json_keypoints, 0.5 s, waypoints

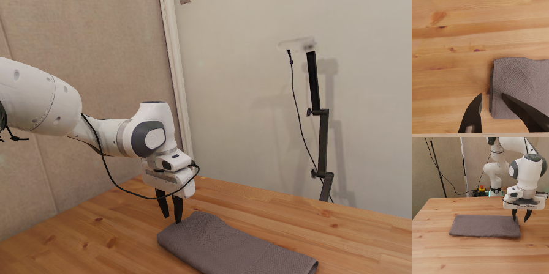R 631 37 59, 1 1 -100, -14 -99 -1, 51. Camera 80 -545 500, 77 59 -27, 57 -81 -12
{"arm": {"points": [630.4, 35.2, 178.8, 636.3, 71.7, 59.3, 626.0, 1.4, 58.4]}}

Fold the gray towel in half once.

{"arm": {"points": [632.6, 28.1, 171.0, 637.7, 62.3, 50.9, 627.3, -7.0, 51.1]}}
